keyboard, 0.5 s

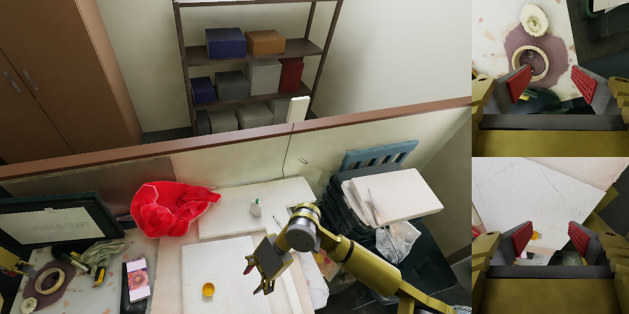R 67 812 222, -33 93 -17, 46 0 -89, 57. L -750 890 264, 0 100 -1, -100 0 9, 62. Base. Camera 982, 1 72 70, 100 -2 0

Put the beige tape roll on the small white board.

R> z2 L> d4 f27 w2 x18
